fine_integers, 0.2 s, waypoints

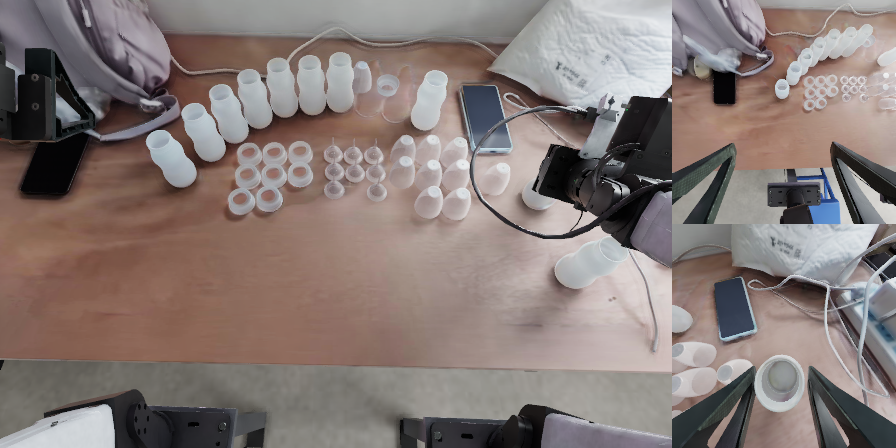R 379 -339 89, 68 -19 -71, -28 -96 -1, 54. L 273 277 304, 46 -1 -89, 1 -100 2, 98. Camera 50 -10 564, 43 2 -90, 4 -100 -1
37948,-33853,8918,27884,-4062,11494,5368,27305,27665,30393,30366,272,7433,9820

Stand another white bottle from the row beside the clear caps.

38309,-33882,12255,27708,-3898,11909,5293,27308,27662,30409,30365,261,7446,9820
